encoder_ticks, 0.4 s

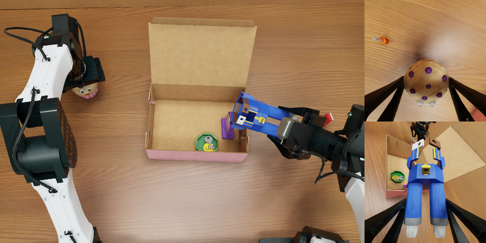R joints -15 65 34 -20 -53 -81, 287 -192 170, 59 66 -47, 78 -33 53, 65. L joints 6 128 100 -52 -3 -12, 467 304 54, 18 7 -98, 30 -95 -1, 77. Camera 23 42 902, 35 -1 -94, -3 -100 0
1877,2787,2430,1825,1447,1129,65,2117,3502,3190,1451,2013,1915,77

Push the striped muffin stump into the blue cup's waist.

2027,2767,2546,1679,1527,1229,24,2125,3423,3200,1386,2092,1850,36
